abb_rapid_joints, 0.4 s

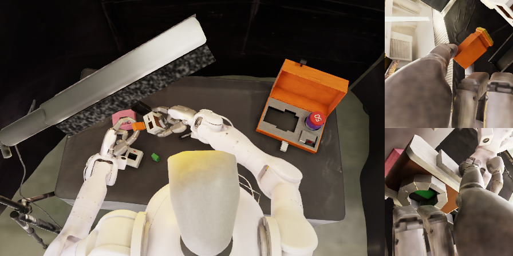R joints 52 -12 20 68 -92 5 6, 434 183 132, -32 79 -52, -92 -38 -2, 78, tips -49 -60 200, -48 -154 197, -18 -80 97, 2 -80 89, 20 -86 80. L joints -17 -45 88 100 -65 -8 38, 389 253 227, 39 -91 14, 90 41 17, 25, tips -39 85 196, -37 121 197, -16 78 99, 5 79 94, 23 83 83. Camera 9 25 1272, 34 2 -94, 3 -100 -1
T_ROB_R: MoveAbsJ [51.8,-11.7,20.4,68.2,-91.6,4.7,5.9], vmax, fine, tool0;
T_ROB_R: g_MoveTo 78.4;
T_ROB_R: Set_thumb [-49.3,-59.6,200.1];
T_ROB_R: Set_index [-48.2,-154.1,196.9];
T_ROB_R: Set_middle [-17.7,-79.6,96.9];
T_ROB_R: Set_ring [1.6,-80.1,88.8];
T_ROB_R: Set_little [20.3,-86.0,79.8];
T_ROB_L: MoveAbsJ [-17.4,-45.3,87.7,100.0,-65.4,-8.2,38.5], vmax, fine, tool0;
T_ROB_L: g_MoveTo 25.3;
T_ROB_L: Set_thumb [-39.0,84.9,195.5];
T_ROB_L: Set_index [-37.2,120.8,196.7];
T_ROB_L: Set_middle [-16.4,77.9,99.0];
T_ROB_L: Set_ring [4.7,79.3,94.1];
T_ROB_L: Set_little [22.5,83.5,83.2];

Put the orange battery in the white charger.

T_ROB_R: g_MoveTo 66.3;
T_ROB_R: Set_thumb [-49.6,-58.8,200.0];
T_ROB_R: Set_index [-48.1,-153.7,197.0];
T_ROB_L: MoveAbsJ [-39.4,-32.2,95.8,115.2,-75.8,-29.3,22.6], vmax, fine, tool0;
T_ROB_L: g_MoveTo 13.3;
T_ROB_L: Set_middle [-16.3,77.8,99.1];
T_ROB_L: Set_ring [4.6,79.4,94.0];
